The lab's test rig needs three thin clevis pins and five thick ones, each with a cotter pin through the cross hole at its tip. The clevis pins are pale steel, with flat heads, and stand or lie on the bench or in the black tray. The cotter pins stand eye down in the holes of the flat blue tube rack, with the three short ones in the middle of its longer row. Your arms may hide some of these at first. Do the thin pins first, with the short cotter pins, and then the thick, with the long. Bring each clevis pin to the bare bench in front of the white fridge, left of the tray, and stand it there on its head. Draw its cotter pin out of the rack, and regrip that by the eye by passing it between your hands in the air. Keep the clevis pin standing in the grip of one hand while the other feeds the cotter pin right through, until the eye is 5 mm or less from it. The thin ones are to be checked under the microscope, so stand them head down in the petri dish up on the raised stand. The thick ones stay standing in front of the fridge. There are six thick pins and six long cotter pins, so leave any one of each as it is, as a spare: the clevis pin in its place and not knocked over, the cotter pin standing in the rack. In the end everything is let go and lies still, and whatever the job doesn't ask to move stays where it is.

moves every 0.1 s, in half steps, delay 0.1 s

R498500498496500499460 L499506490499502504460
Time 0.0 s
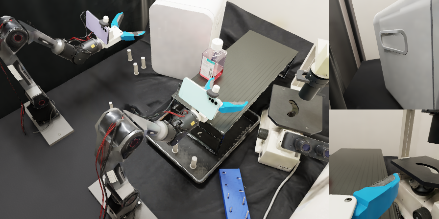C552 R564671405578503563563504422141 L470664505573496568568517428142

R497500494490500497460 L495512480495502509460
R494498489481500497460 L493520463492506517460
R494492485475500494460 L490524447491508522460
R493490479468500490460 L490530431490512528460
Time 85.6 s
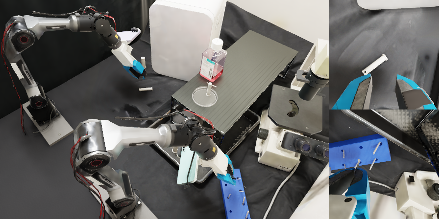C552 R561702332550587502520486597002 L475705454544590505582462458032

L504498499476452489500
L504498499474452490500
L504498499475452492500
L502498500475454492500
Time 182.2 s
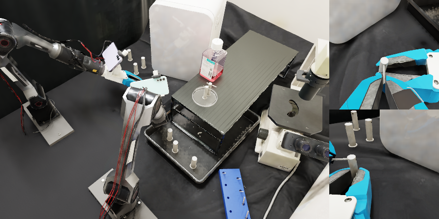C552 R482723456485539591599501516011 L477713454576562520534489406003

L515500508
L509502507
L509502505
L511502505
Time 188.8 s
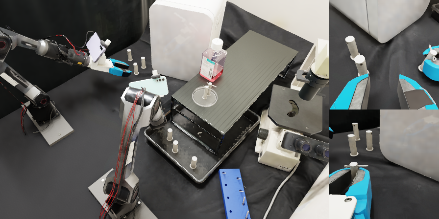C552 R482714455488532594599500512011 L459709474578554531540495409038

R506424497502514502490 L494504531509500493500
R509418491502516502490 L503506524507502493500
R510416486502516502490 L505508521507502493500
R513410480503518504490 L509508517505502495500
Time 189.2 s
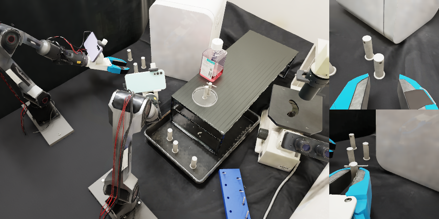C552 R483703454496531595600499504011 L457711480579551535542498409038

R516410473503518504490 L514506510505502495500
R520410469503520504490 L517506506504502497500
R513436480502514502490 L516502502503504495500
R516440473502514502490 L514500498
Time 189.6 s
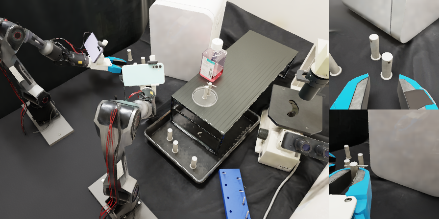C552 R486690450505531595600500494011 L457713483578551537543499410038

R523438462502514502490 L515496494501504496500
R529430451502516500490 L513494494
R519444467502510500490 L511494494
R525448462502512500490 L511496492
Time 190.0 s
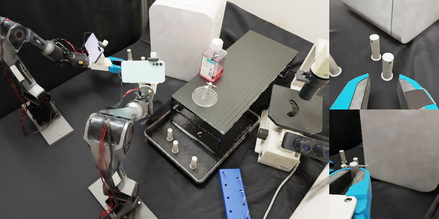C552 R489682444512531594599500487011 L457713483578550537543499410038

R534450453502514502490 L511496492
R542444441502516500490 L509496495
R532454459502512502490 L506498497
R536458458502514502490
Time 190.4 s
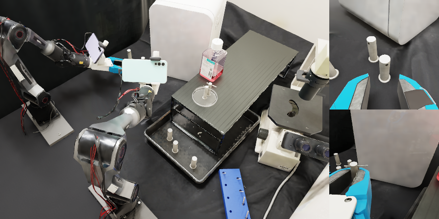C552 R494675436519531593598501479011 L458712482579549536542499409038

R544460453502516500490
R554456444502520500490
R541464460502514500490
R543470459502516500490
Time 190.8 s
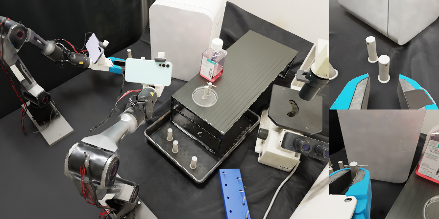C552 R501670429528531591596501470011 L458712482579549536542499409038

R552472454502518500490
R565472446502522498490
R549476461504518499490
R549480463504518499490
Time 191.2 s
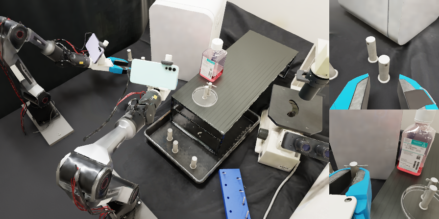C552 R510668422537531587592501461011 L458712482579549536542499409038

R557482459504520497490
R572482451502526498490
R551484464502518498490
R551486464502518498490
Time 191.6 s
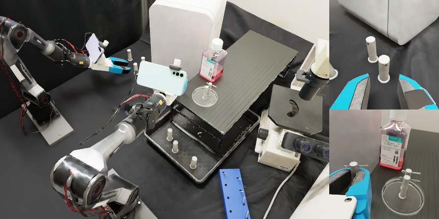C552 R519668415547532583587501451011 L458712482579549536542499409038

R555486464504520497490
R561486461504522497490
R543486474504516497490
R535484479503514495490
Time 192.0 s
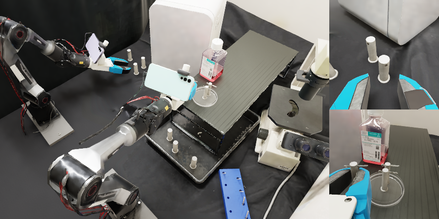C552 R527669410554532577582501442011 L458712482579549536542499409038

R532482481503512495490
R534482481503512495490
R532482483503510495490
R527482488503508495490
